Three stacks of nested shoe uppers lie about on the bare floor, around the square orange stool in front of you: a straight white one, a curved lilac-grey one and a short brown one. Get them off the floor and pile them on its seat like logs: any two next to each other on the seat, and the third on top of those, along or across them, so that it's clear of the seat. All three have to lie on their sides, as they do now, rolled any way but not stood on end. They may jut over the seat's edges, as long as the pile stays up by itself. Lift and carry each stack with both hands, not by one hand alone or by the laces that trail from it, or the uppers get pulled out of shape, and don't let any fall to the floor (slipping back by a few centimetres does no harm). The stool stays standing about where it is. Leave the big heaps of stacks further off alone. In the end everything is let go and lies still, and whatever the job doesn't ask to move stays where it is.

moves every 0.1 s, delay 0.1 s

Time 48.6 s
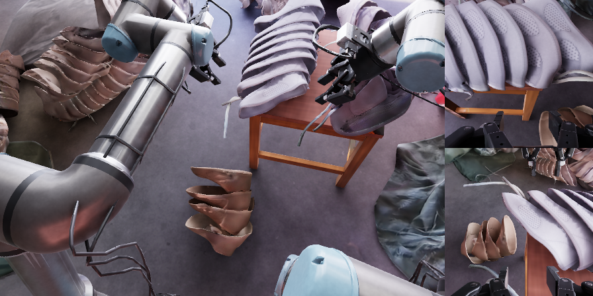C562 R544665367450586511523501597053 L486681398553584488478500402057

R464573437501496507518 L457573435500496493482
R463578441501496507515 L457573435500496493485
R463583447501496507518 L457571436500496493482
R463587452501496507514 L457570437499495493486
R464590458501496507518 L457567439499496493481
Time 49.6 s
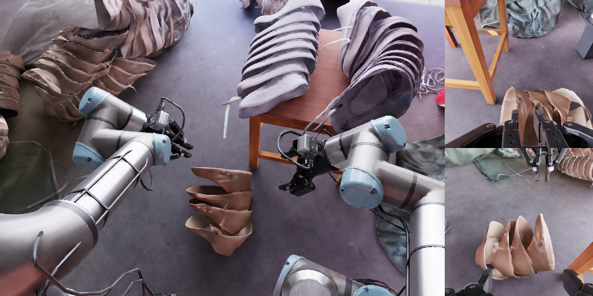C562 R523715338438578509515501599087 L459724362565576491487500401023

R472596486501497505500 L463553456500498497500
R475591489501498504500 L465549461500498497500
R482578493500498503500 L471542471
R487567495 L475536479
R491546497 L483525487
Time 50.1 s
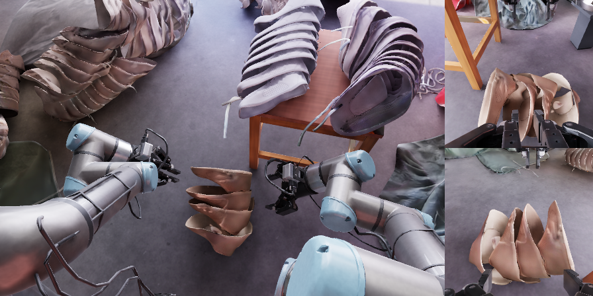C562 R515743335434575508512500599088 L448740350567573493489500401022

R495529498 L489516492
R497516498 L494508496
R498508499 L497504498
R499504499 L499501499
R499502499
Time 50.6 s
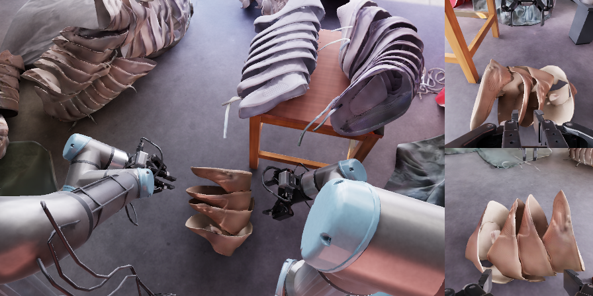C562 R513752335434575507511500599088 L444745347568573493489500401022

hold
hold
hold
hold
hold
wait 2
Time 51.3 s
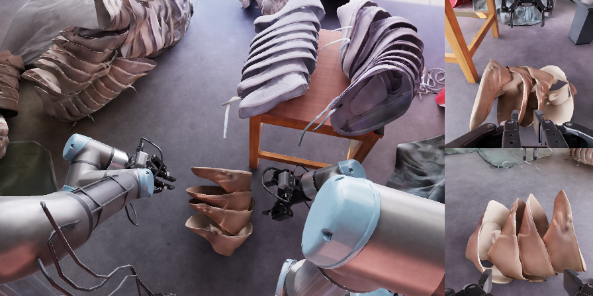C562 R513753335434574507511501599088 L444745347568573493489500401022

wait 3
R500510501 L501512499
R499521502 L502523498
R499539502501499500500 L504541497499499500500
R498554501 L505557495499498500500
R498570501 L505573496
R497581500500498500500 L505584496
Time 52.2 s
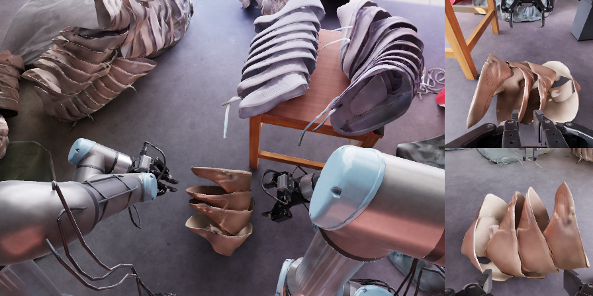C562 R513761335434574507510500599088 L445753347568573493490500401022

R497584499 L506587496
R496584498 L506586497
R490569498 L514569496
R484554499 L521551496
R481535499 L526532496
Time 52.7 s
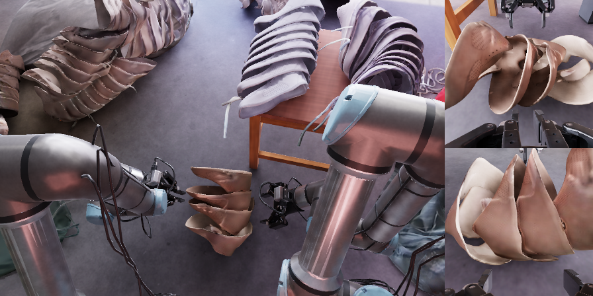C562 R512784336433574506509500600088 L447777347568573494491500400022

R479521500 L527519496
R481511500 L525510496
R484506500 L522505497
R487503500 L517503497
R489501501 L514502498
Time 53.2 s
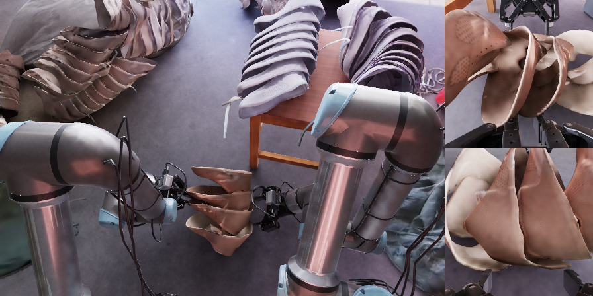C562 R506791336434575506509500600088 L454783346568573494491500400022

R492501500 L510502498
R495500500 L506501498
R496500499 L504501498
R497500499 L503501498
R497500499 L503501498
